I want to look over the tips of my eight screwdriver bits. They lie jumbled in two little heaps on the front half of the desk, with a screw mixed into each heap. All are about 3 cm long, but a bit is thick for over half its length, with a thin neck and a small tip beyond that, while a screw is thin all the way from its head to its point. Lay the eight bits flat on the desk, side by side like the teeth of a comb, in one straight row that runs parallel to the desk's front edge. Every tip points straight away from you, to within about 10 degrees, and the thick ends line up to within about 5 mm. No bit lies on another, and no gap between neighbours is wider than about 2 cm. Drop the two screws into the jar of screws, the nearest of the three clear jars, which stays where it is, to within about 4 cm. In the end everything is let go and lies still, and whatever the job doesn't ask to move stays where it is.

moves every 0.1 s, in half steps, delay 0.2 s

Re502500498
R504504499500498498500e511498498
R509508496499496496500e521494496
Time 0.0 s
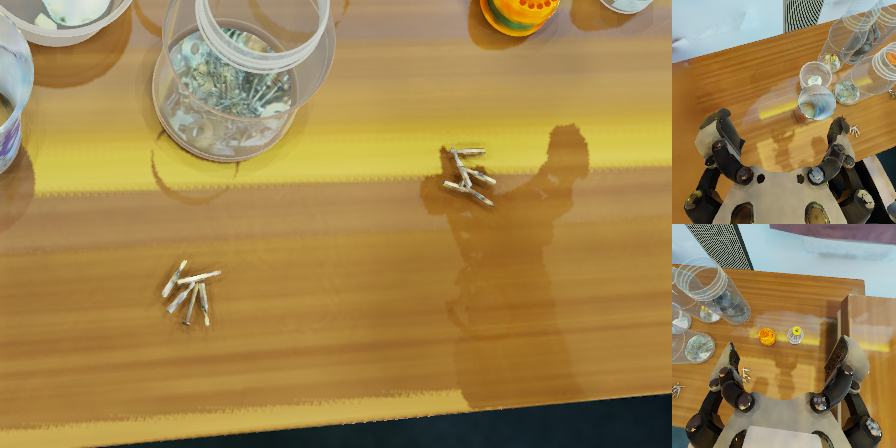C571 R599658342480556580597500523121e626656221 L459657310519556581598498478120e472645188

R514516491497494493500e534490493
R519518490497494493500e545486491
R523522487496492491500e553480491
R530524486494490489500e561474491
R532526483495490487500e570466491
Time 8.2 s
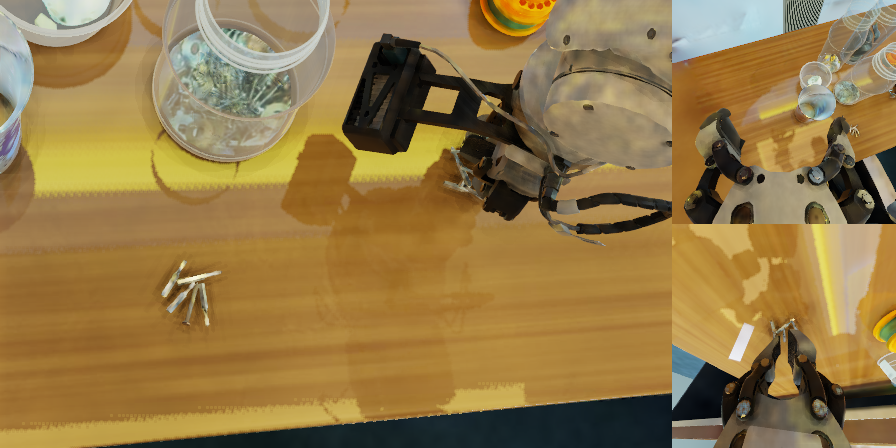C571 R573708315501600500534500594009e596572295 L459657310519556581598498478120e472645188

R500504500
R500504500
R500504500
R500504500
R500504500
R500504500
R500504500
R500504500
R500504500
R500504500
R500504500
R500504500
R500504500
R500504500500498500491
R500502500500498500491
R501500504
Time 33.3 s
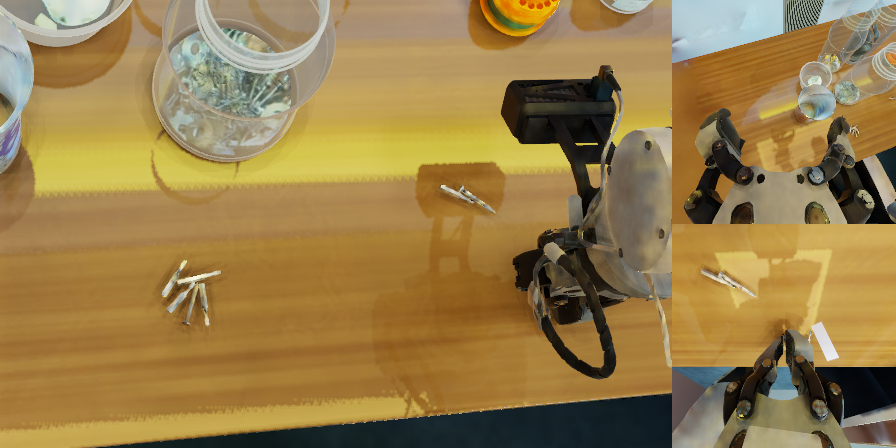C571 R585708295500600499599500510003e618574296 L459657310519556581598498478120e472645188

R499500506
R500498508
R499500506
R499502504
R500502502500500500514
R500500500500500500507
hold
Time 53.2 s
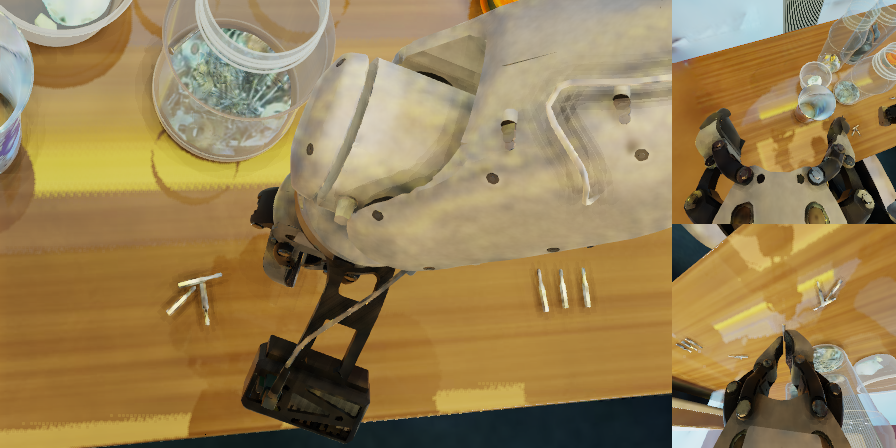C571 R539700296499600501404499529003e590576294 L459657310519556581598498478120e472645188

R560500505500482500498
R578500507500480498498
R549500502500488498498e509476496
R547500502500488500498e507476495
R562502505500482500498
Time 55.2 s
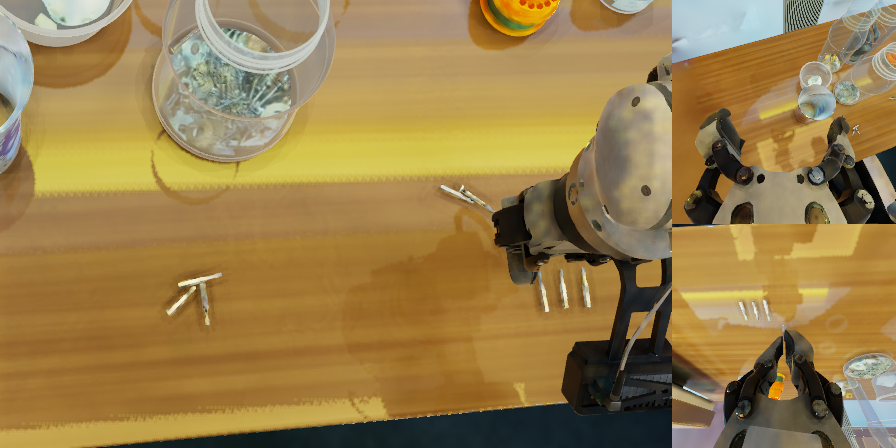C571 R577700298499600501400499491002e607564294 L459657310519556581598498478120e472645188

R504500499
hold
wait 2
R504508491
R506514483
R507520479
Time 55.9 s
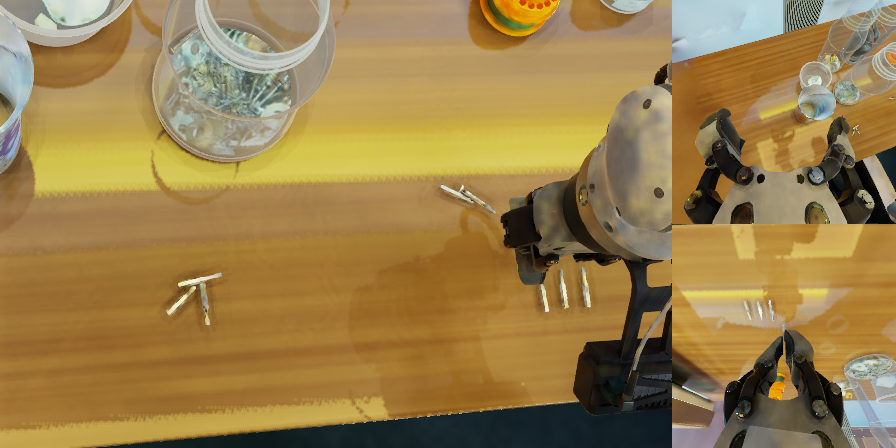C571 R579701298499600501401499490002e607564294 L459657310519556581598498478120e472645188

R504520482
R503518486
R502514492
R501514496
R500516500
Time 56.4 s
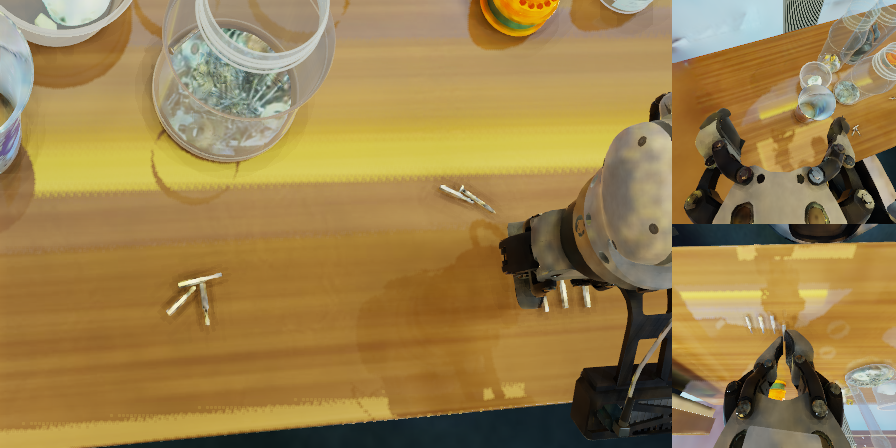C571 R580705295499600501401499489002e607568295 L459657310519556581598498478120e472645188

R500512500
R500510500
R500510500
R500508500
hold
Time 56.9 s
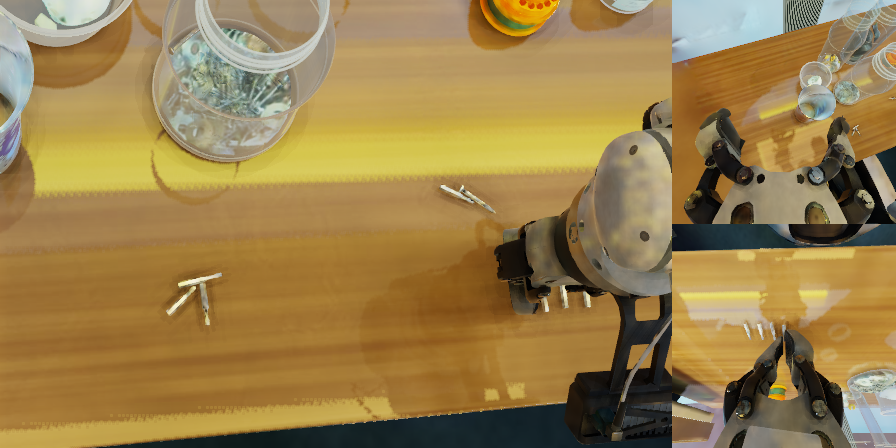C571 R580707294499600501401499490002e607570296 L459657310519556581598498478120e472645188

hold
hold
R500500502500500500514
R500500502500500500506
hold
hold
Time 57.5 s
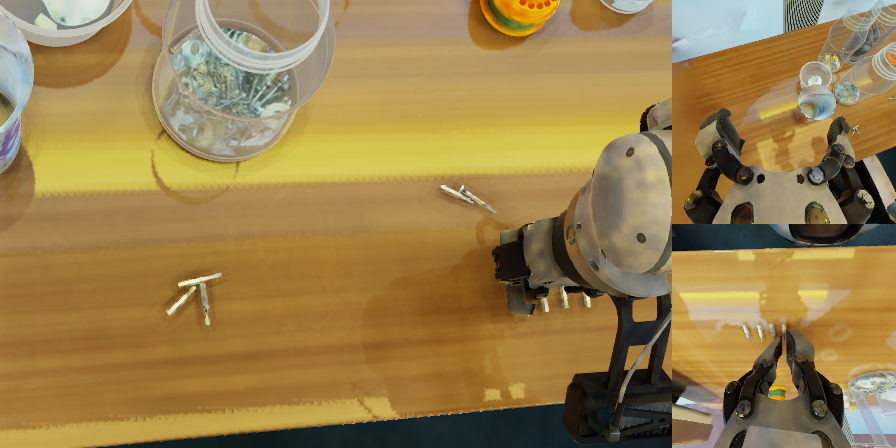C571 R580708294499600501401499490007e607571296 L459657310519556581598498478120e472645188

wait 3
R500494500
R500488498
R500478500
R498472500
R484476501
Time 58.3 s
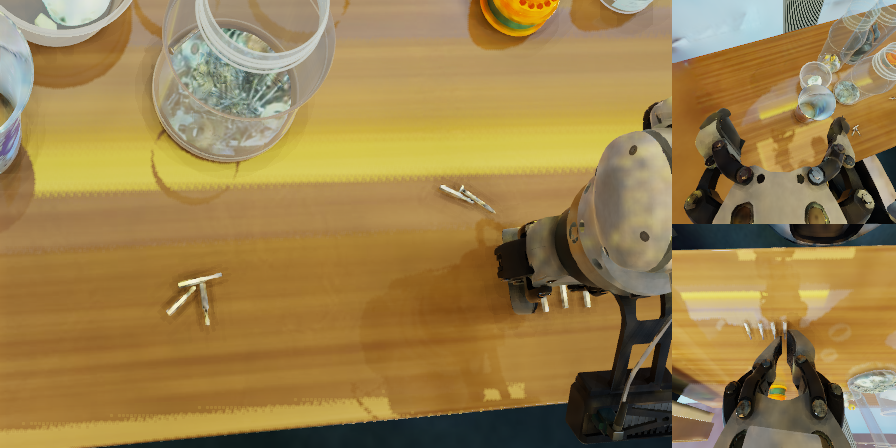C571 R580707294500600501401500489006e606569295 L459657310519556581598498478120e472645188

R472482498
R448482495
R431480495500498500500
R431482497
R431486499
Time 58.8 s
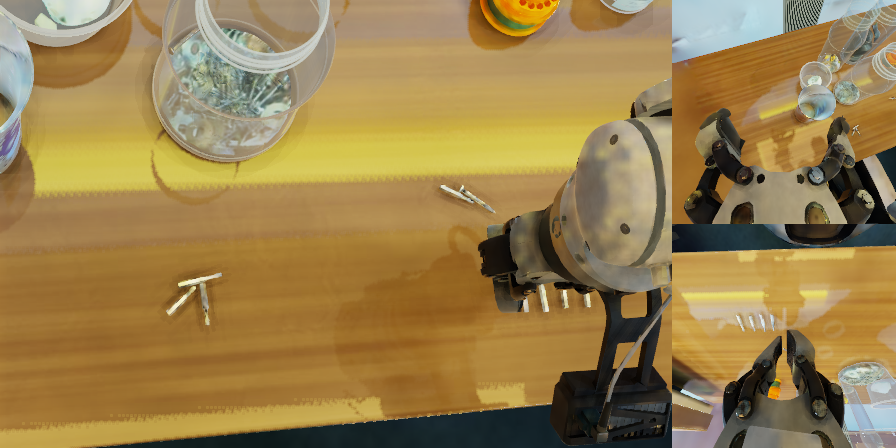C571 R574702294500600501401500490006e604566294 L459657310519556581598498478120e472645188

R427490496500498502500
R424492494
R426494494500496502500
R423494496
R426496494
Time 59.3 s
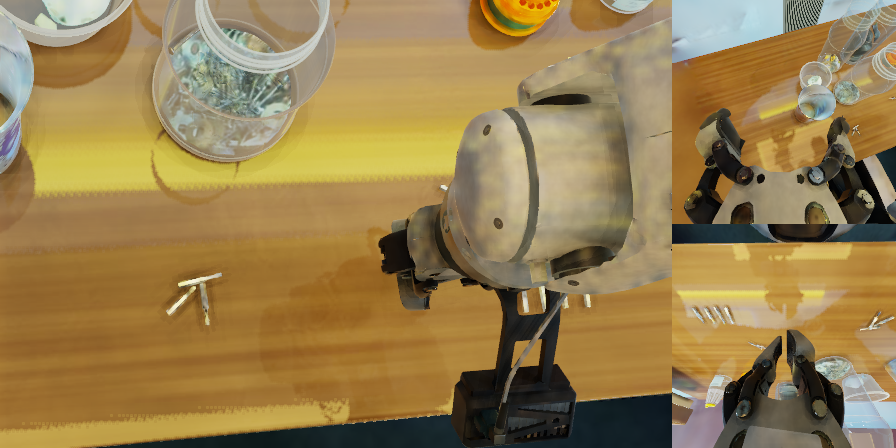C571 R557699293500600501401500488006e595567293 L459657310519556581598498478120e472645188

R426498494
R424500494500498502500
R426500492e474530498
R454500494e493524503
R462500494
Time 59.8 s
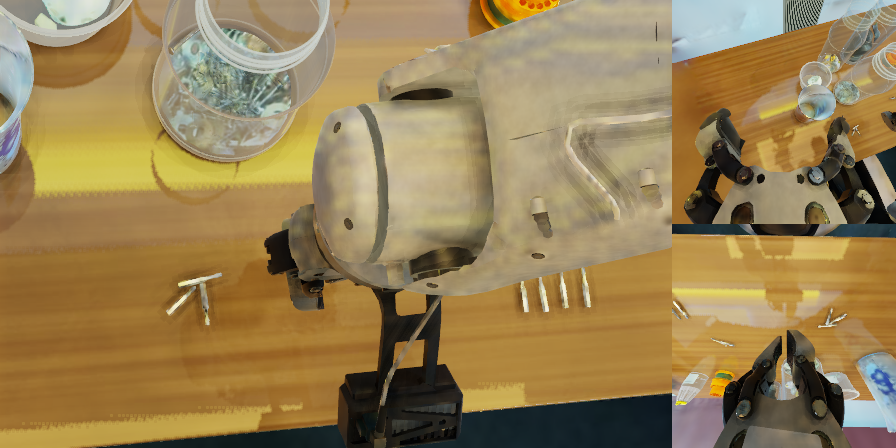C571 R539698292500600501401500486006e585571292 L459657310519556581598498478120e472645188

R462502498500498500500
R458502495
R466502495
R474500496
R479500495
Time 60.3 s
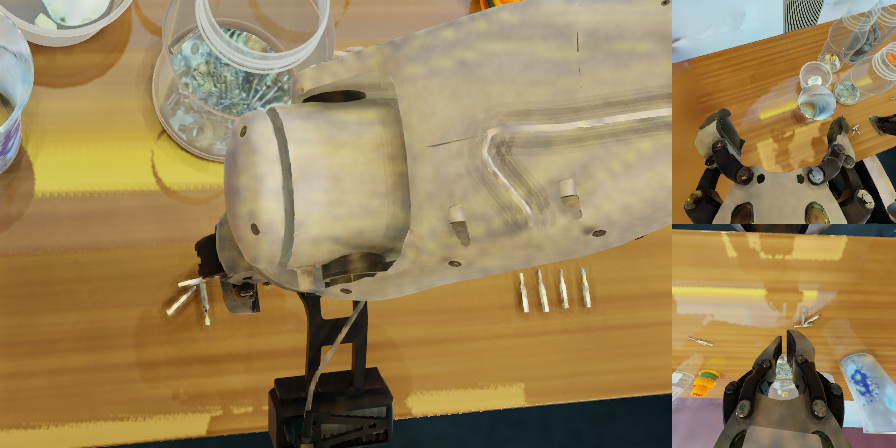C571 R529699292500600501401500485006e580576291 L459657310519556581598498478120e472645188

R486500497
R486500497
R484500497
R482500496
R484500497
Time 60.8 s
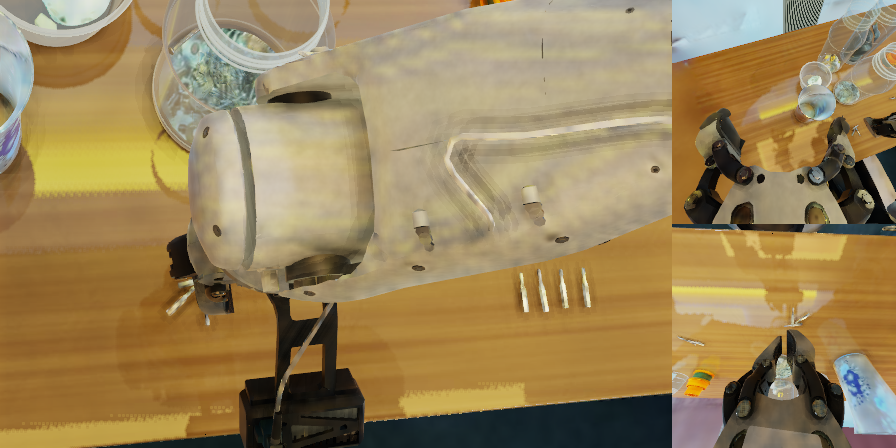C571 R525699291500600501401500485006e578577290 L459657310519556581598498478120e472645188

R488500497
R493500496
R497500497
R497498497
R497498497
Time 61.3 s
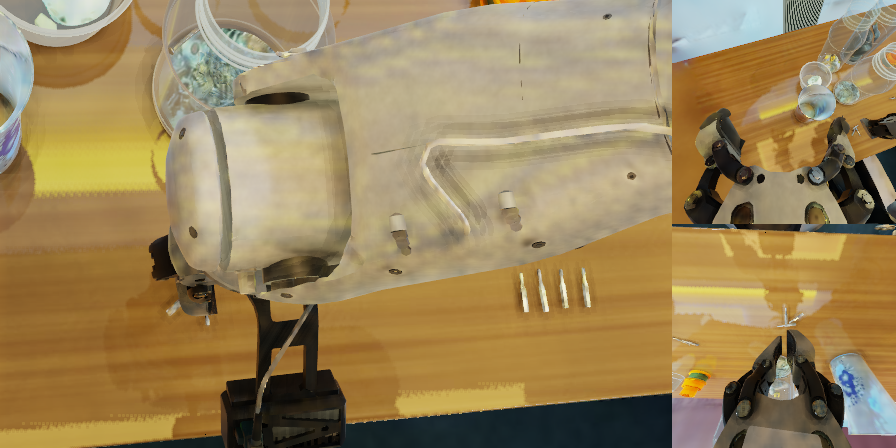C571 R523700291500600501401500485006e576578289 L459657310519556581598498478120e472645188

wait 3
R500508490500498500500
R502518482
R505524477
R507526477500498500500
R506528483
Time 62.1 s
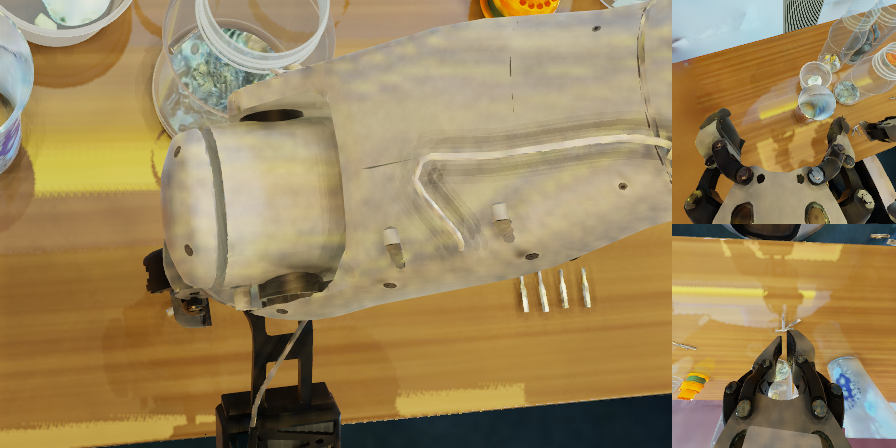C571 R523701289499600501401500485006e576580289 L459657310519556581598498478120e472645188

R505528487498496500500
R503520497
R502514500
R502510502
R502510500
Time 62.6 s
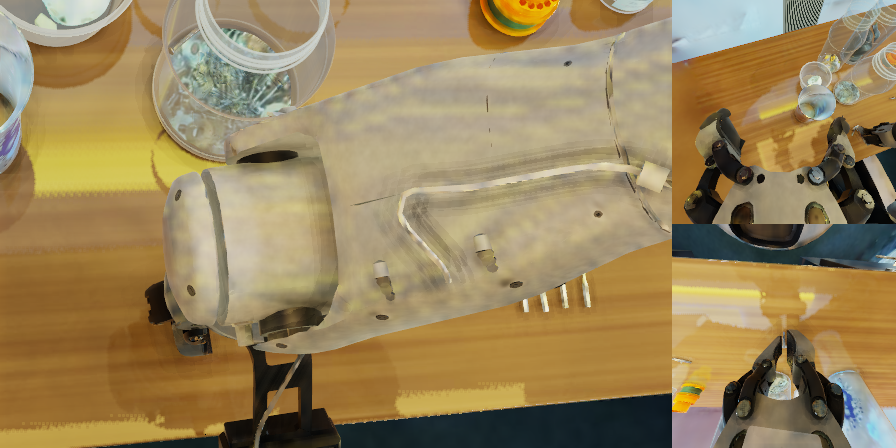C571 R523707286499600501402499483006e575583289 L459657310519556581598498478120e472645188

R502508500
R502506500
R502502502502500500494
R502502502502500500494
hold
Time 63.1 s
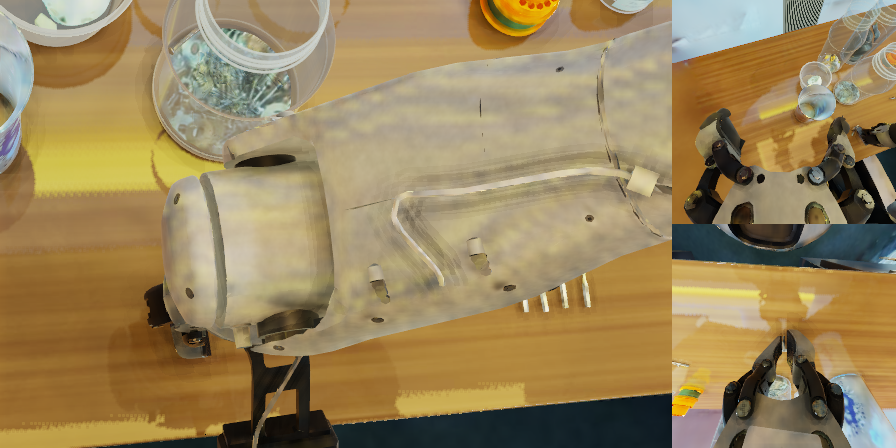C571 R523708286499600501402499483004e574585289 L459657310519556581598498478120e472645188

R502500500
R502494500
R502488500
R500472502
R500458502
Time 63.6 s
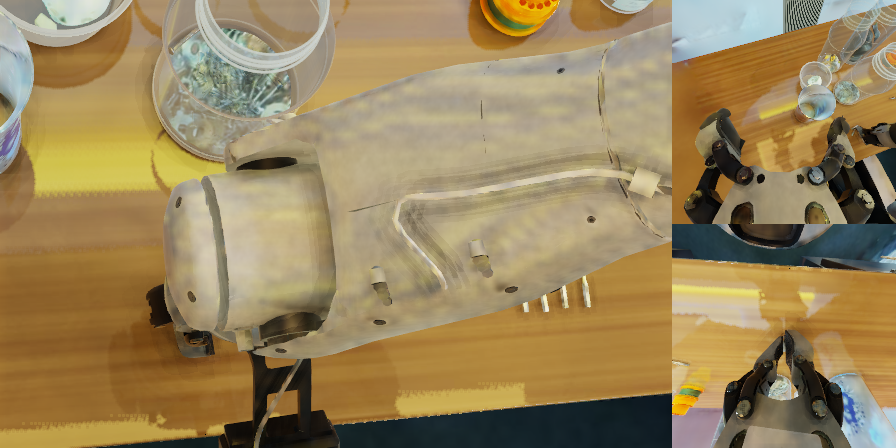C571 R523708286499600501402499482003e575584289 L459657310519556581598498478120e472645188

R499470504
R499488504
hold
hold
R498498502
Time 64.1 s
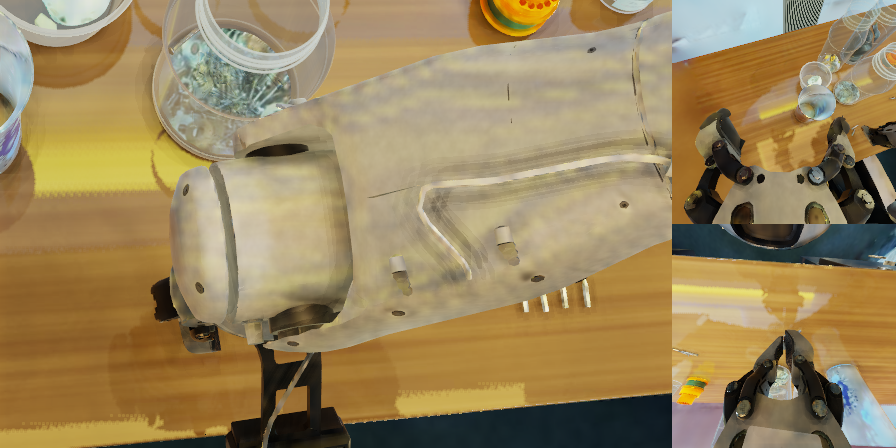C571 R524702286499600501402499482003e576580289 L459657310519556581598498478120e472645188

R498498502
R500498502
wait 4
R514498501500518500498
R530496504500534500498
R552496505498532500498
R566496506498526500498
R573496512500526500498
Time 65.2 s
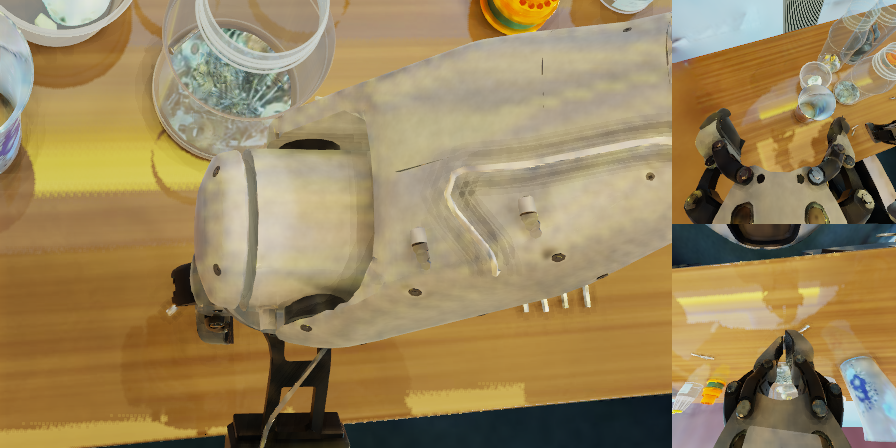C571 R528702287499600502400499498003e580579291 L459657310519556581598498478120e472645188

R547498508500516500498
R548500506500514498498
R559500509500522500498e534480505
R577502511500524500498
R557500510500516498498
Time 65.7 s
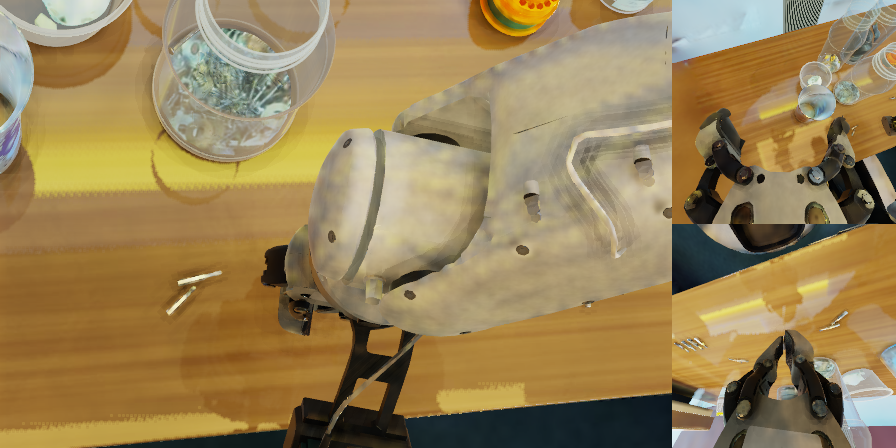C571 R541701289499600501401499517003e591576294 L459657310519556581598498478120e472645188

R556504508498518498498
R563506510500522500498
R577506511500524498498e534482501
R554504506500516498498e515482497
R551506509500518498498
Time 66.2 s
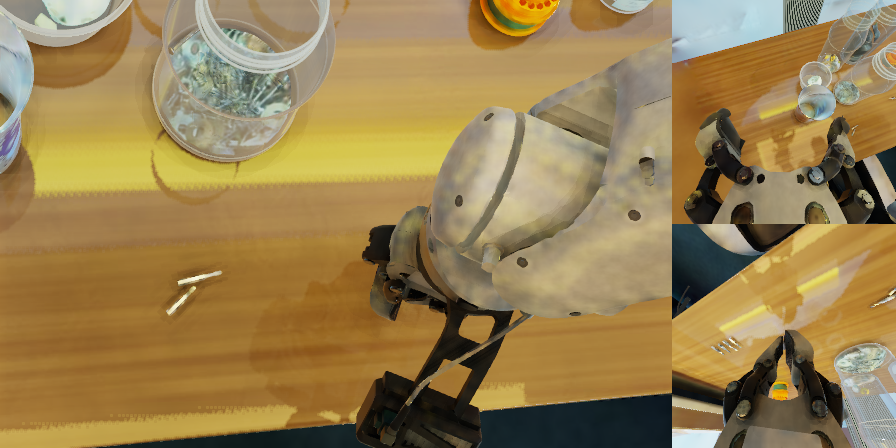C571 R557702291499600501407499536003e601573296 L459657310519556581598498478120e472645188

R553510510500522500498
R556510508500520500498
R542508505500516500498
R526506504500510498498e502494498
R520506502500516500498e500496500
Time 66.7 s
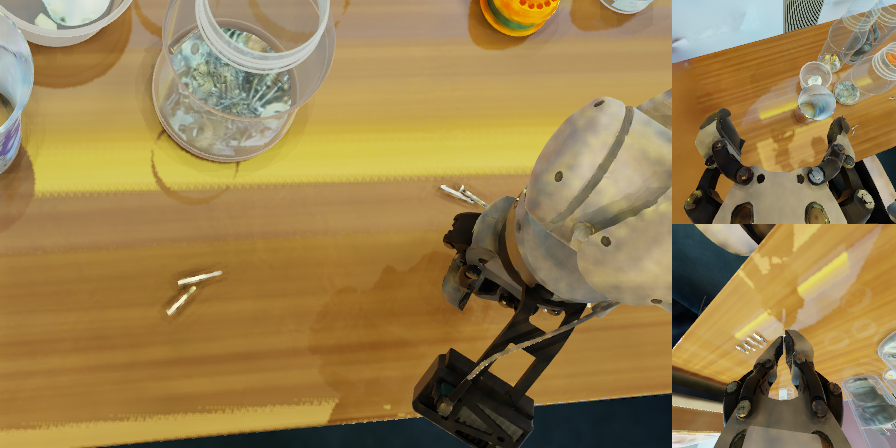C571 R569703293500600502414499551003e608571296 L459657310519556581598498478120e472645188

R522506503500522500498
R524506503498524498498
R514506501498514500498
R506504501500534500498
R502502500500560500498
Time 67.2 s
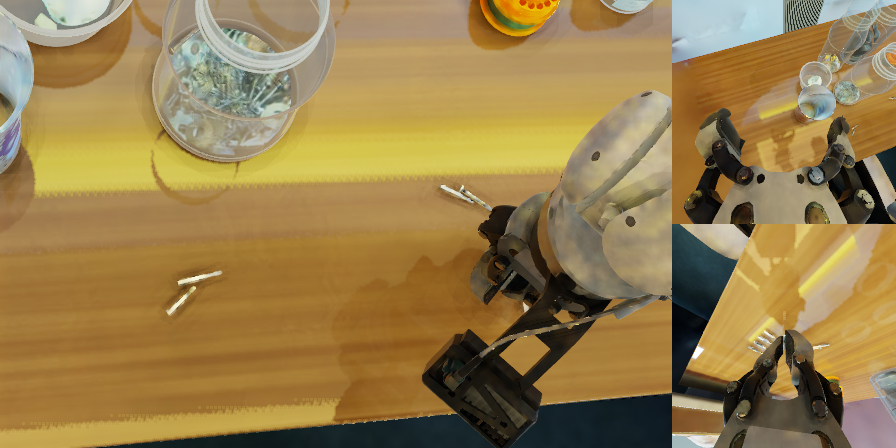C571 R574704294500600501423500564003e611572296 L459657310519556581598498478120e472645188

R498502500500580500498
R498502502500592500498e522516501
R498502500500594502498e520516500
R500502502502594500498
R500502500500596500498
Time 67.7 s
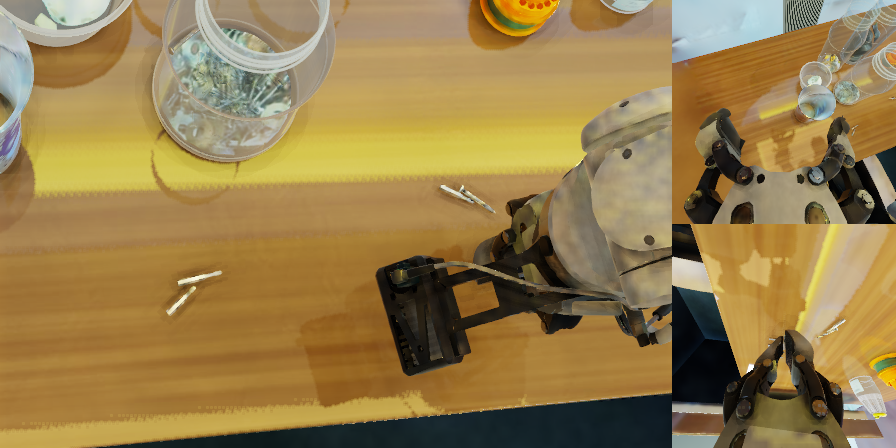C571 R575705295501600500480500598003e618576296 L459657310519556581598498478120e472645188

R497502497498596502498
R498502498500596502498e532526495
R498502498500596502498e528526494
R500502500500594500498
R498502498500594500498
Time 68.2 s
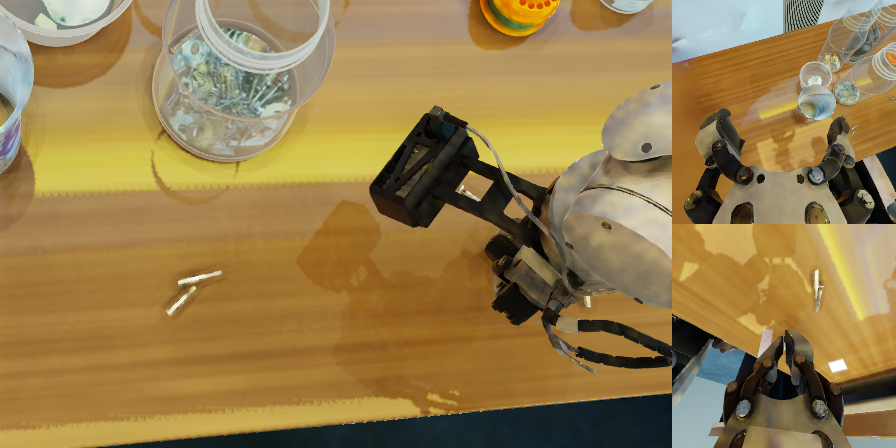C571 R576705296501600500565499576003e627583295 L459657310519556581598498478120e472645188

R497502495500582502498
R495504495497572503498e534542483
R495510495498540502498e502510498
R502512502500508498498
R502514500
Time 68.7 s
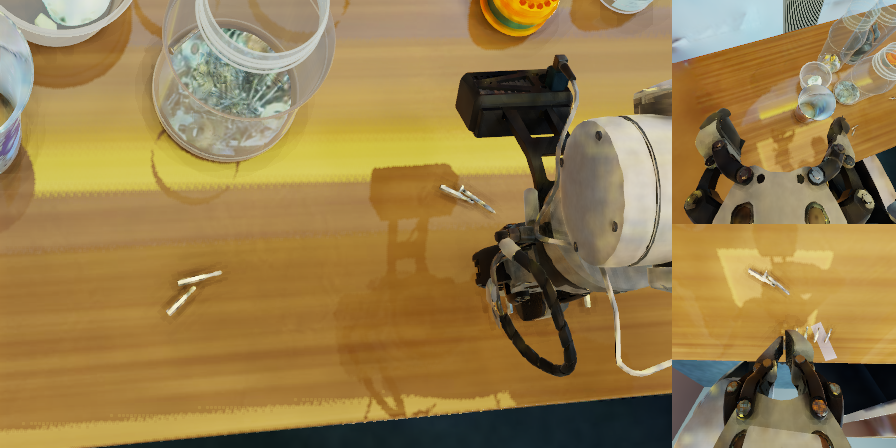C571 R576705296500600499599500512003e638594291 L459657310519556581598498478120e472645188

R504512501
R502512498e475478513
R502512498e468470516
R508506508
R507504506
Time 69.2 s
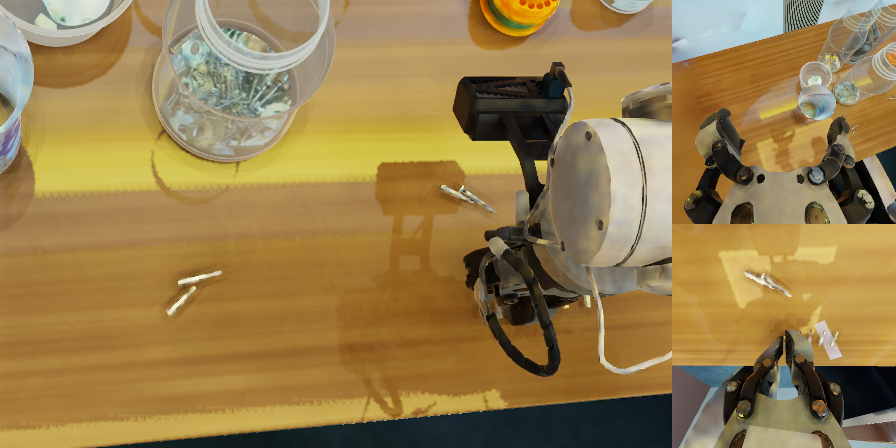C571 R576708295500600498600500509003e635593292 L459657310519556581598498478120e472645188

hold
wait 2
R502502500502500500514
R502500500502500500507
hold
hold
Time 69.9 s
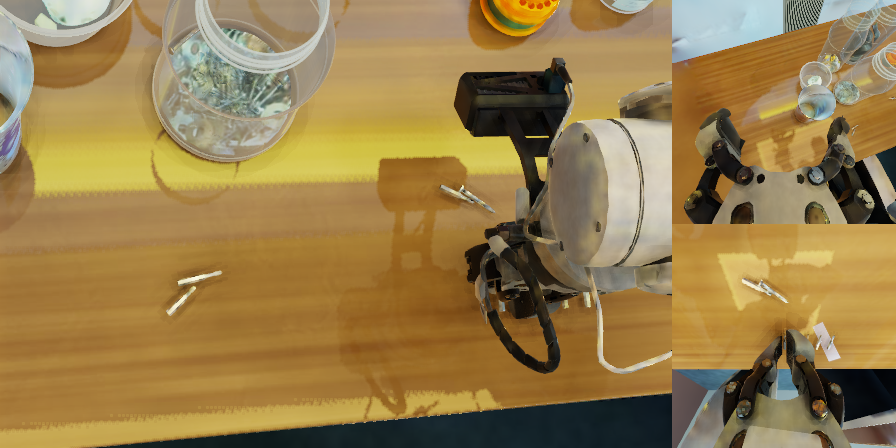C571 R577708296501600499600499510008e633591293 L459657310519556581598498478120e472645188

hold
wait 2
R500494500
R500488500
R498480502e482462506
R497474503e476450509
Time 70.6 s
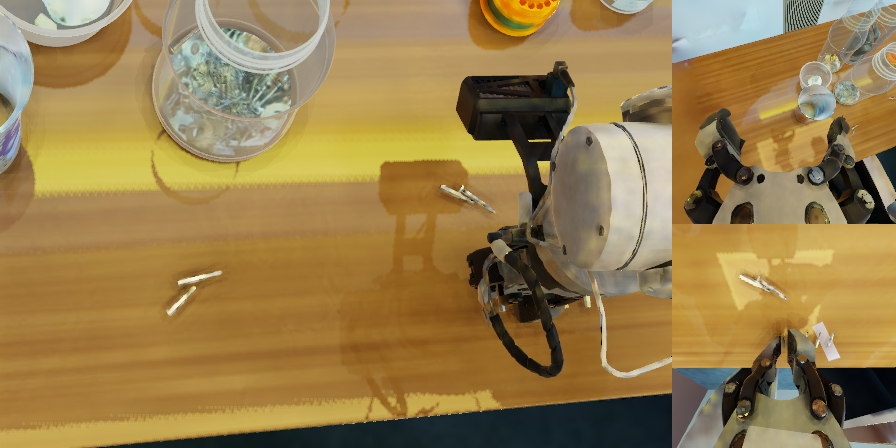C571 R577707295501600499599499510008e632590293 L459657310519556581598498478120e472645188

R500480508502466498500
R501492504500438500500
R503498503500416498500
R505498505502404498500e407436506
R507498506503400497500e404440500
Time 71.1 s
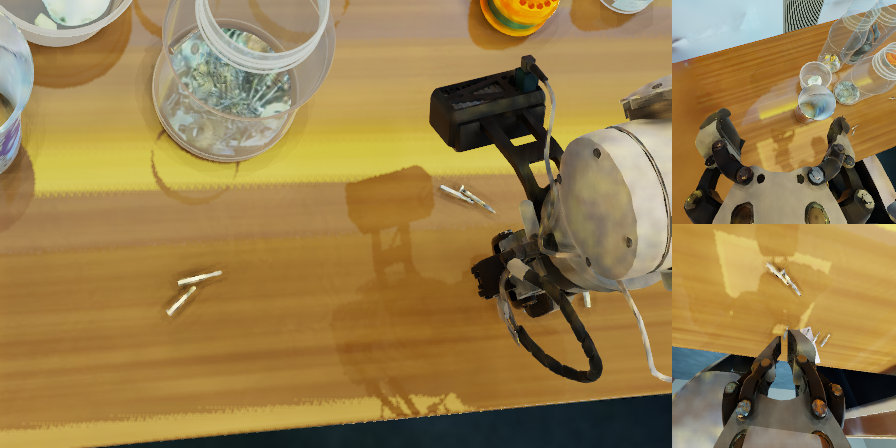C571 R576704295500600498592501540008e624579295 L459657310519556581598498478120e472645188

R511498506503398495500
R507498504502412498500
R505498503502426498500
R491492502500444498500
R477486501500458498500
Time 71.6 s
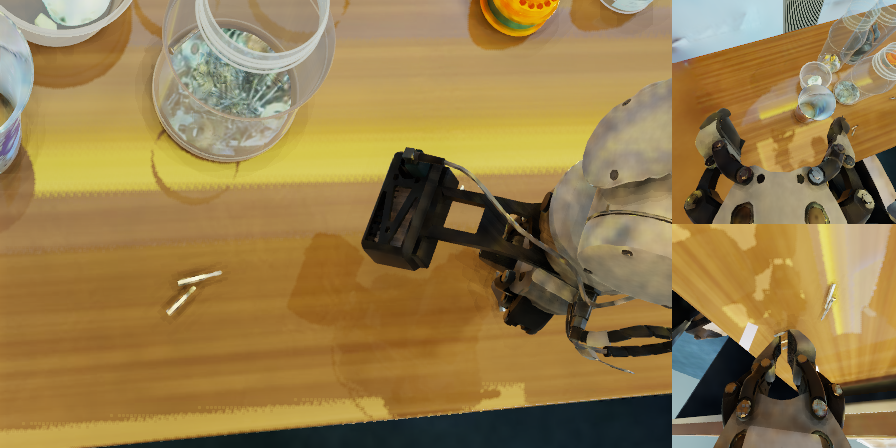C571 R575704295500600500529500596008e605568295 L459657310519556581598498478120e472645188

R452482504502466500500
R432480504502468500500
R430482503502472500500
R430486503502474500500
R426490502500474502500e478512497
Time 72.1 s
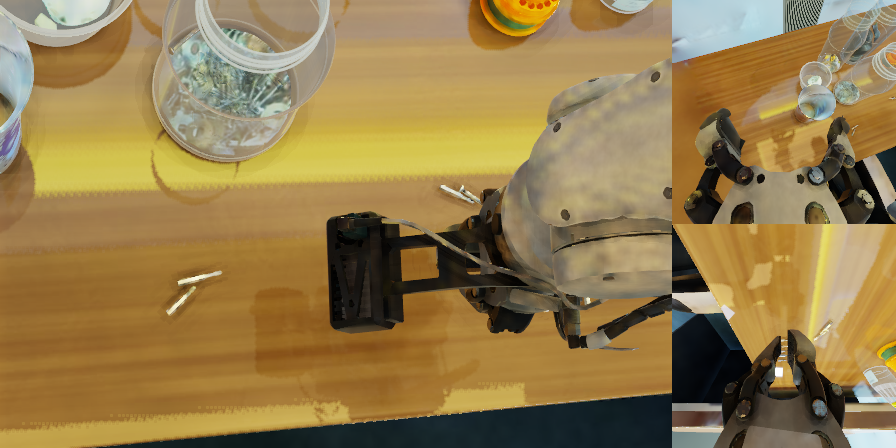C571 R565701295502600500493500600008e594565293 L459657310519556581598498478120e472645188

R422492501500472502500e484518501
R420496499500486502500
R419498497
R425498498e483532502
R451498498e504530509
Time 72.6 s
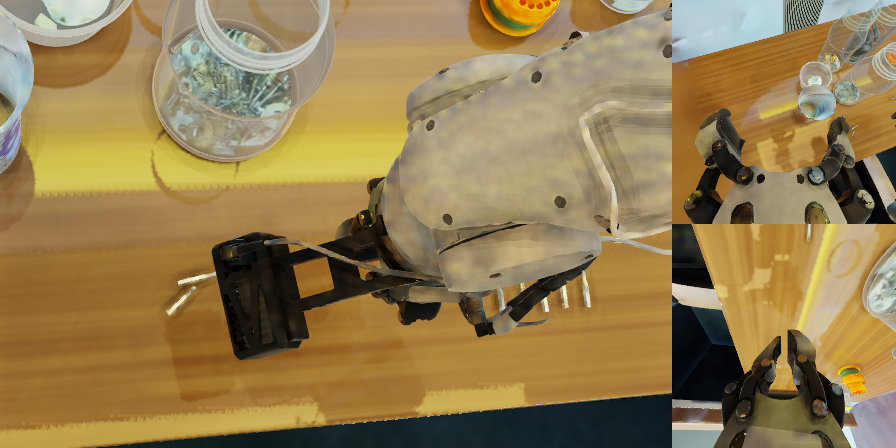C571 R548699295502600501475500597008e587567292 L459657310519556581598498478120e472645188

R458502495
R458504497
R458502497
R466502497e495524503
R472500498e503524505
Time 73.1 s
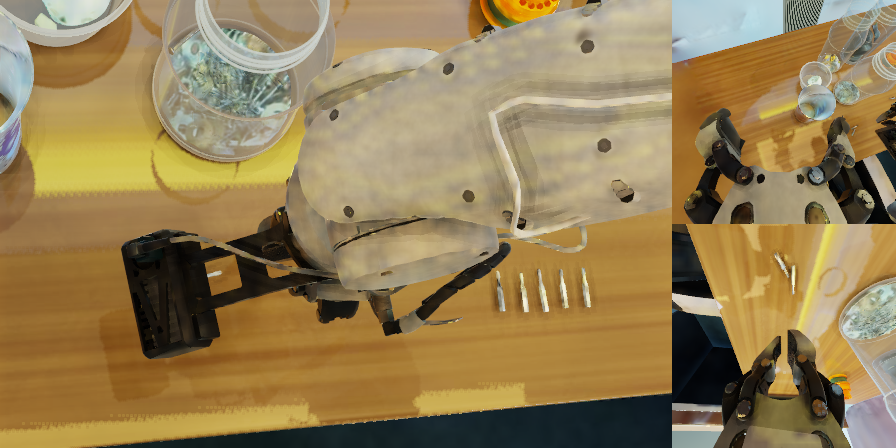C571 R536699295501600501475500597008e584573292 L459657310519556581598498478120e472645188

R474500496
R484500499
R486502497
R484502497
R480500498
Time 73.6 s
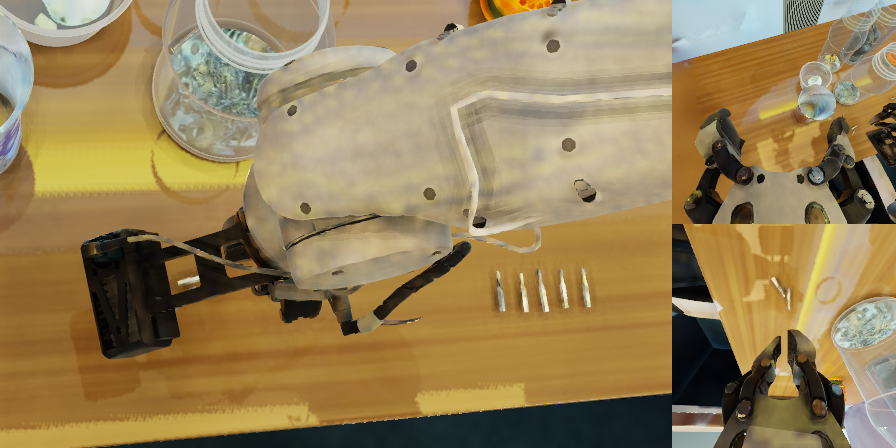C571 R531699295501600501475499597008e583577292 L459657310519556581598498478120e472645188

R482500498e500516502
R484502497e503516503
R490502498
R494500501
R496498501
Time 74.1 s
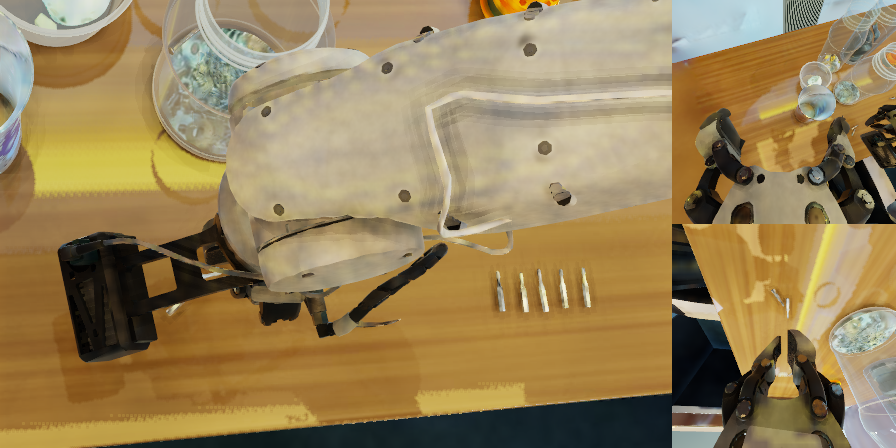C571 R528700294501600501475500597008e582580292 L459657310519556581598498478120e472645188

hold
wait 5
R490508498500498500500
R482518498500496500500
R478524497
R480526498500496500500
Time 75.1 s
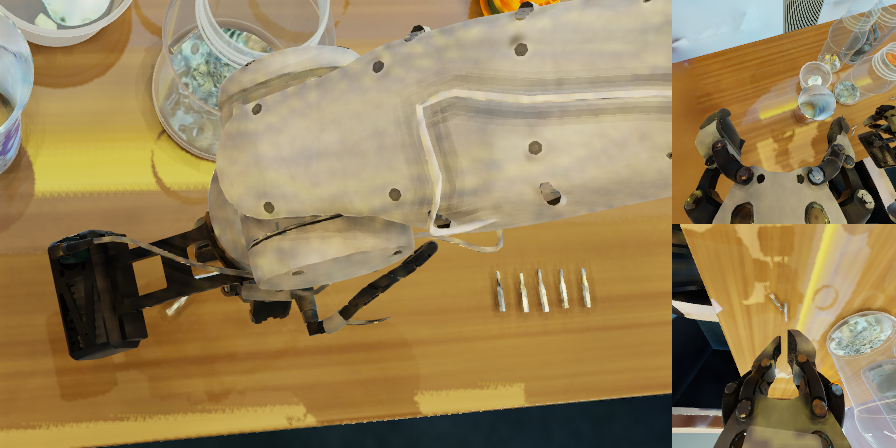C571 R526700294501600501474500597008e581581292 L459657310519556581598498478120e472645188

R488526497
R494526499500496500500
R500520500
R500514498
R500510498
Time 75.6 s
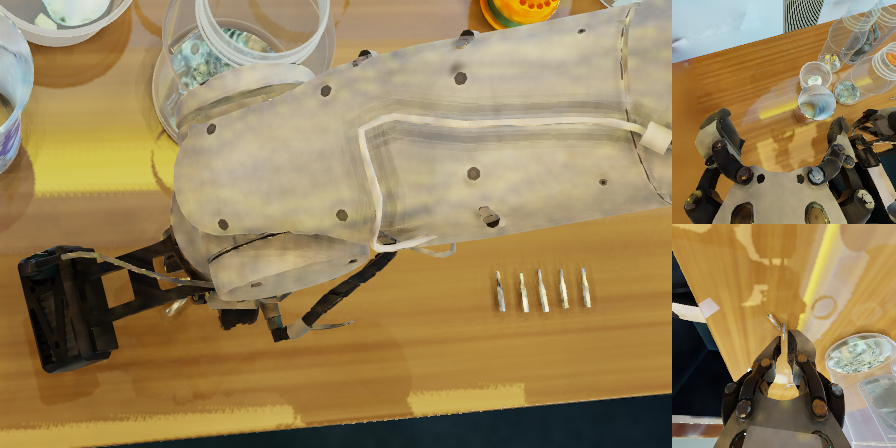C571 R522706294501600501471500596008e577586290 L459657310519556581598498478120e472645188

R500510500
R502508500
R502506500
R502502498500500500492
R502502498500500500492
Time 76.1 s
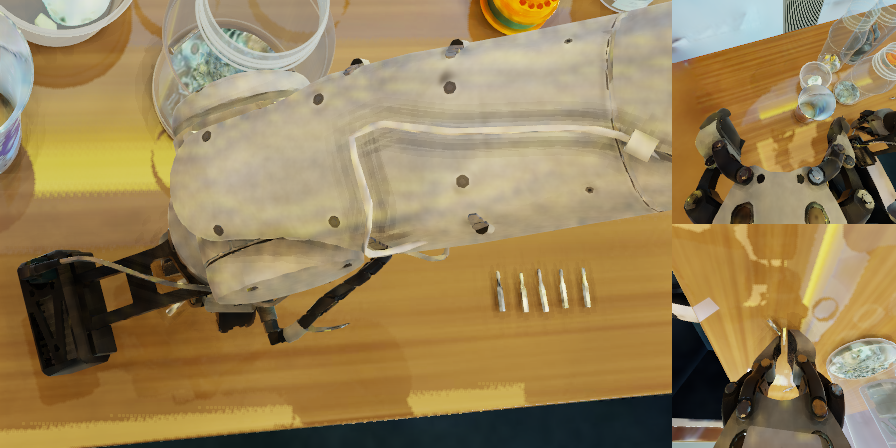C571 R522708294501600501471500596008e577588290 L459657310519556581598498478120e472645188

hold
R502500500
R502494500
R502490500
R500472500
R498456500
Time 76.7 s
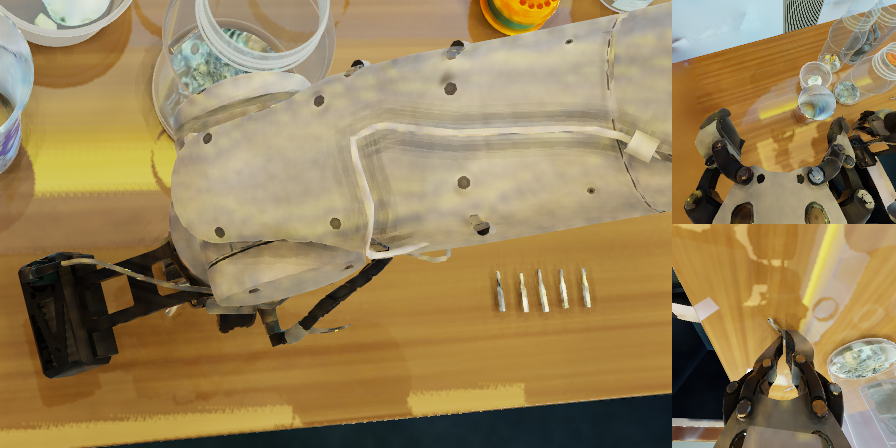C571 R522708294501600501470500596003e577588290 L459657310519556581598498478120e472645188

R497468503
R497488503
hold
hold
hold
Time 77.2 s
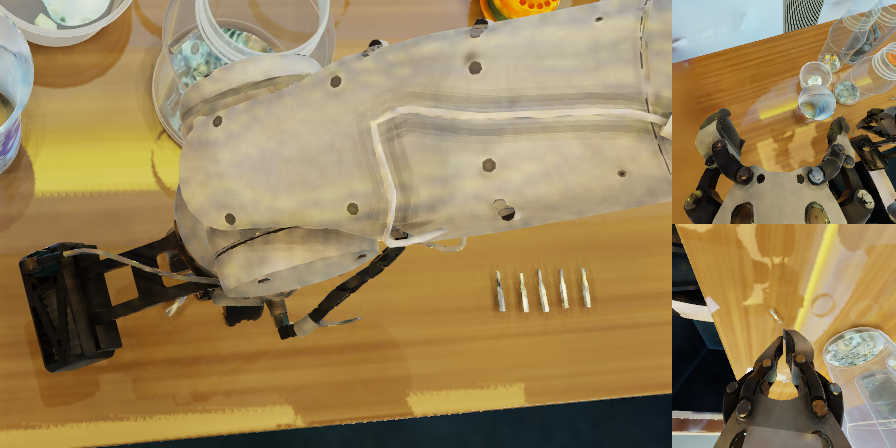C571 R522702294501600501471500596003e578583291 L459657310519556581598498478120e472645188

hold
R506496499500484500498
R515496499500468500498
R534496503502464498498
R550496505502464498498
R561496503500464498498e538478512
R563496501500464498498e542480513
R560498499498466500498
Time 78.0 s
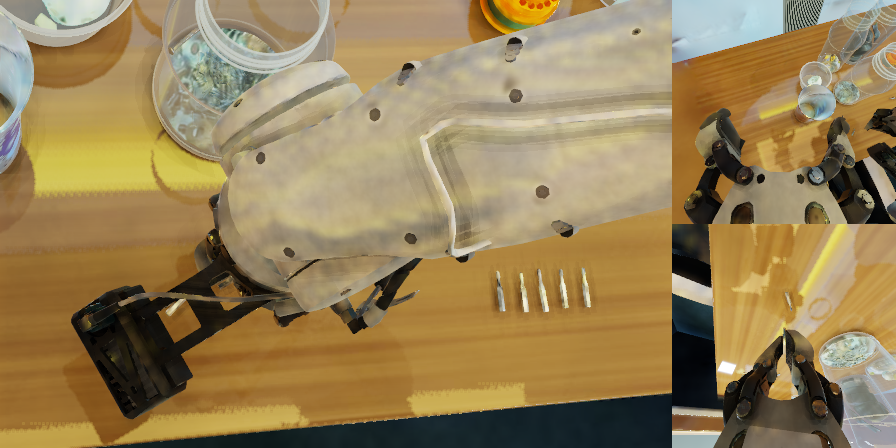C571 R529701293500600502444499583003e581579291 L459657310519556581598498478120e472645188

R559498501498466500498
R563500503500464500498
R563500501500464498498
R564502500500464498498
R561502501500464500498
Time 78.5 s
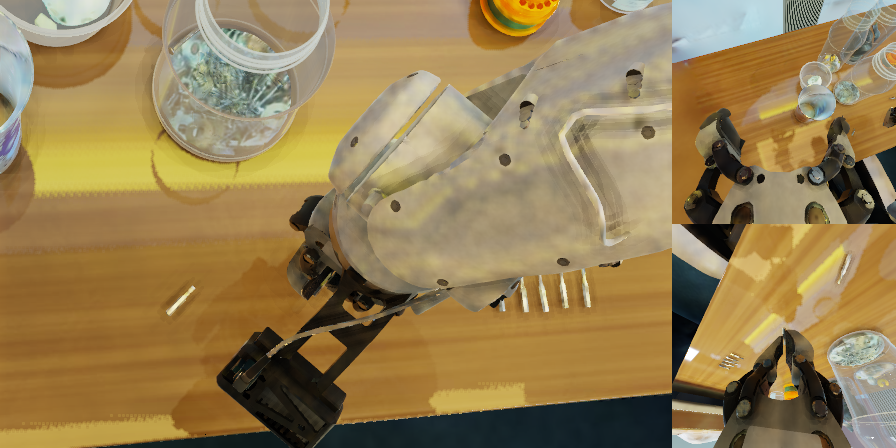C571 R544701293500600501420499559003e590573294 L459657310519556581598498478120e472645188

R564504500500466498498
R563506501500466498498
R561508501500464500498
R559508501500468498498
R539504498498482498498
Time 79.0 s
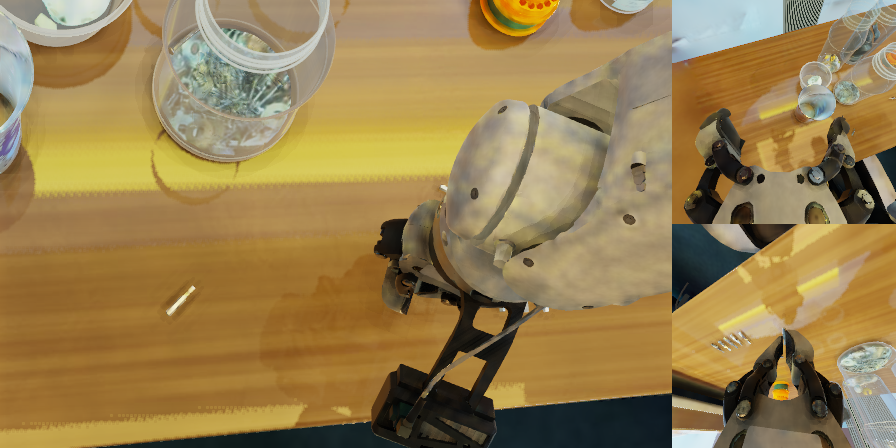C571 R559702293499600502404499529003e595569294 L459657310519556581598498478120e472645188

R531506501498482500498
R530508502500476500498
R534508501500478498498
R520504500500488498498
R515504499500482498498
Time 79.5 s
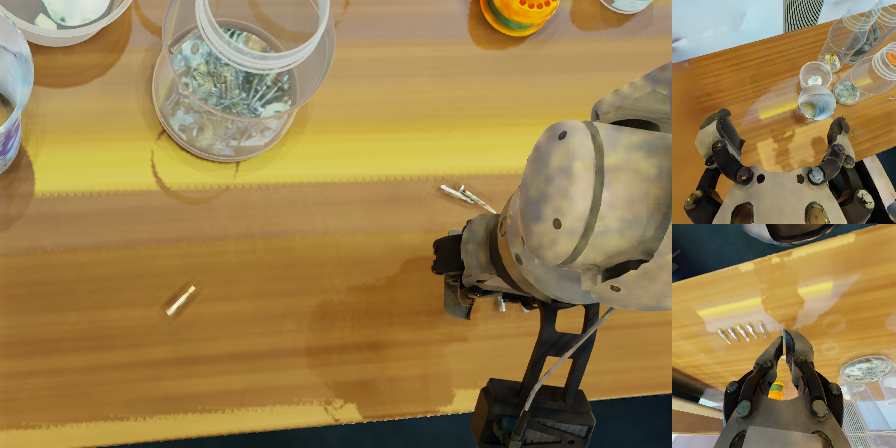C571 R568704292499600501400499507003e597567294 L459657310519556581598498478120e472645188

R515504499500468500498
R512504501500478500498
R508506502
R502512498e509514506
R502516500e509518506
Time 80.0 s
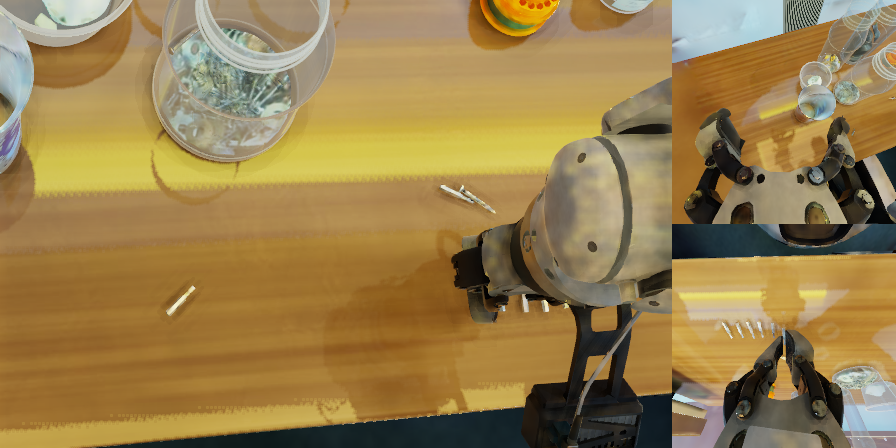C571 R572705292499600501401499490003e596567294 L459657310519556581598498478120e472645188

R498510500
R498508500
R500510500
R500508500
hold
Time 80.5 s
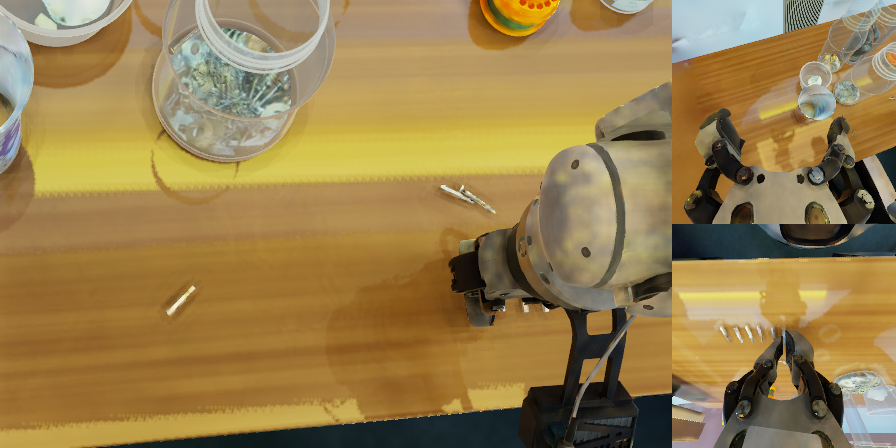C571 R572707292499600501401499489003e597569294 L459657310519556581598498478120e472645188

hold
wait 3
R500500502500500500514
R500500502500500500507
hold
hold
